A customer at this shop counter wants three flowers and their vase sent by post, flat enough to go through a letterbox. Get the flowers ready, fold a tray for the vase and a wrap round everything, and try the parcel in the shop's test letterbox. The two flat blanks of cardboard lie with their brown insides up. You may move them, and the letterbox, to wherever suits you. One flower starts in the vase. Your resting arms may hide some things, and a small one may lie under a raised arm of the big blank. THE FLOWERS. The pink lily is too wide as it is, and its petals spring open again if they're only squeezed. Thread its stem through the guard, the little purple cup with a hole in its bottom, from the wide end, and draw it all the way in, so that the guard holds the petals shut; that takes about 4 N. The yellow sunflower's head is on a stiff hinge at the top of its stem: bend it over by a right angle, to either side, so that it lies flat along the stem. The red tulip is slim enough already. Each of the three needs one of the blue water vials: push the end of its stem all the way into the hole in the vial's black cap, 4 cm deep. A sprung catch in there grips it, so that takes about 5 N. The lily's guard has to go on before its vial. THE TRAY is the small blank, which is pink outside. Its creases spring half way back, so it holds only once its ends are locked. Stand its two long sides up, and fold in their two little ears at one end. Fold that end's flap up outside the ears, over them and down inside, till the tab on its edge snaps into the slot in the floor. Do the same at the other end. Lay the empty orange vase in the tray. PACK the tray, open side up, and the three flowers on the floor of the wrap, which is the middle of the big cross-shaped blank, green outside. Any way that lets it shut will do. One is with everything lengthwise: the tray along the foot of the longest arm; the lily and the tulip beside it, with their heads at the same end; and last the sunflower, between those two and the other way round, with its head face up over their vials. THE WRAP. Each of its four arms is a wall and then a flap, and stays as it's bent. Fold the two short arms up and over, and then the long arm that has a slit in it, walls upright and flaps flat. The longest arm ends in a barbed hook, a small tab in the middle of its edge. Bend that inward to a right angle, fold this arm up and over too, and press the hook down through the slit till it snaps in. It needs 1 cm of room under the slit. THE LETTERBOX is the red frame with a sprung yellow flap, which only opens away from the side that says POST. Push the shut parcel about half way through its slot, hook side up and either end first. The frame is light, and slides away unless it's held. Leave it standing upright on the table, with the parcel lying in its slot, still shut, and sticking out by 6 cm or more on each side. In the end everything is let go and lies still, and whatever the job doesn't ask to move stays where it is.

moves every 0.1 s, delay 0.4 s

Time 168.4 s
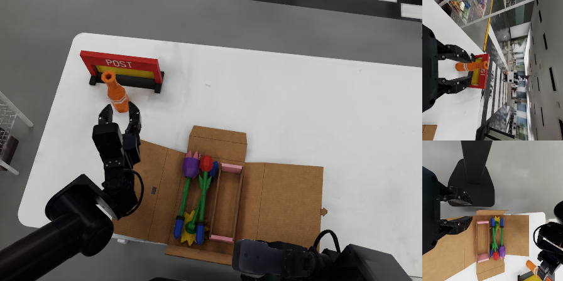C569 R519702256460591507517500599035e607637209 L445699350486530594599500515041e405641235

L494497506504499501500e509506498
L495498506504499501500
L492499505504498500500
L493500504
L497499502
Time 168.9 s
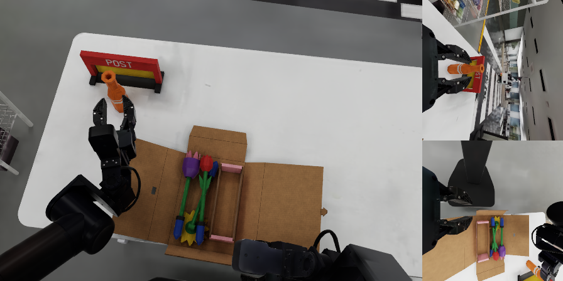C569 R519702256460591507517500599035e607637209 L442698354484522596599500516041e408642235

L499498501
L499498501
L499498501
L499498501
hold
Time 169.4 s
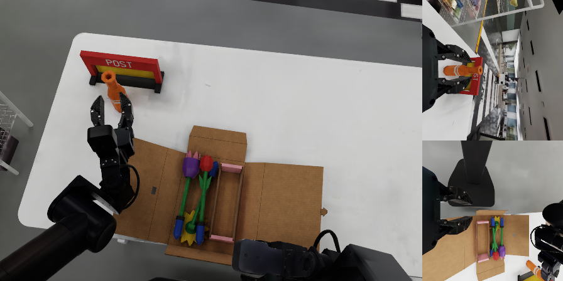C569 R519702256460591507517500599035e607637209 L440697355482518597598500518041e412644235

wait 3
L498502512
L497504524
L495504528
L494505526
L495505518
L496503511
L498502505500499500460
L500501501500499500460
L501501500500500500469
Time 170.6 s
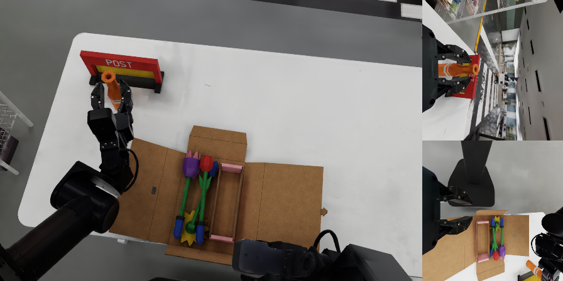C569 R519702256460591507517500599035e607637209 L439699366483518597598500518041e417645241

L500501500500500500475
L500501499500500500475
L501501499500500500475
L502486491
L503470483
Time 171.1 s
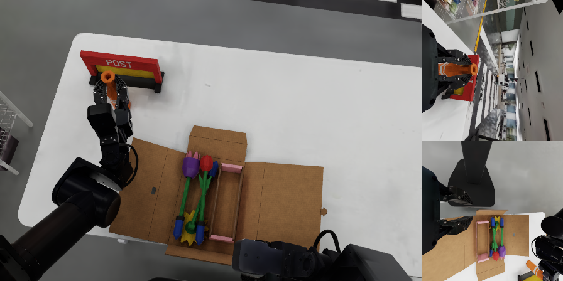C569 R519702256460591507517500599035e607637209 L438699368482517597598500518026e418645243

L513464482492503500490
L524467483484505499490
L531466483484506499490e470479499
L532471482486505499490e483485502
L523480486490503499490
L523483487490503500490
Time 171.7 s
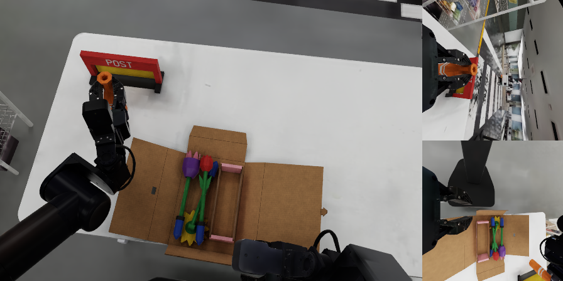C569 R519702256460591507517500599035e607637209 L439691362482527594598502518026e407640240

L526486483488503500490
L527485485490504499490
L526489485490503499490
L528492482489503500490
L531492481489503499490
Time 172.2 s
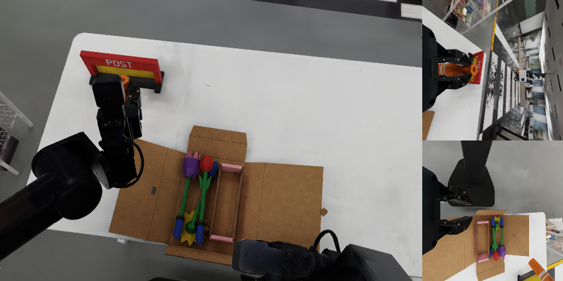C569 R519702256460591507517500599035e607637209 L452682352488551585599506511026e399633242

L530495482489503499490
L530498482489503500490
L530500481489503500490e524511511
L519500488493502500490e517508505
L518502489493501499490
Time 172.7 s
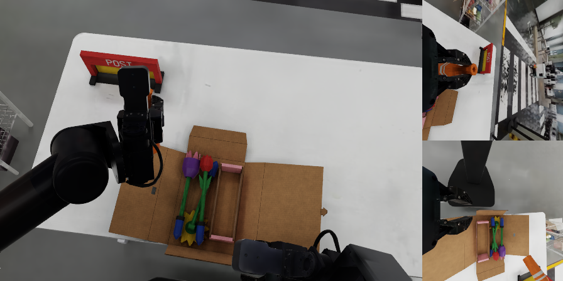C569 R519702256460591507517500599035e607637209 L467680342492569572600506505026e403634248

L522505484490501500490
L530507479488503499490
L519505487492502500490
L518507489493502500490
L523510484490502500490
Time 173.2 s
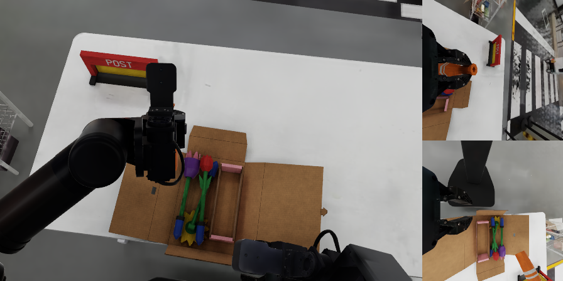C569 R519702256460591507517500599035e607637209 L480681332495582557600506500026e412637254

L526512480488503501490e502470538
L515507489493503502490
L514510490494503502490
L521516484489502501490
L526519480487503500490
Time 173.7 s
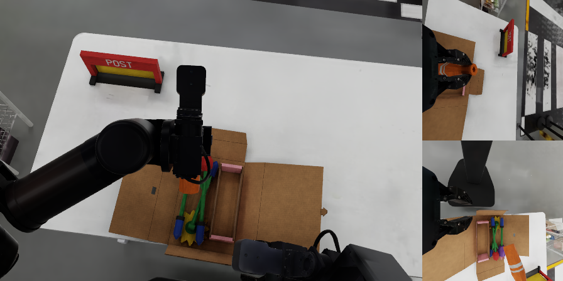C569 R519702256460591507517500599035e607637209 L492686323498591541600504495026e417634262

L513510492493501500490
L512513491492501500490
L517519487489502500490e516490515
L519520486489503500490e518487517
L508513495494502502490
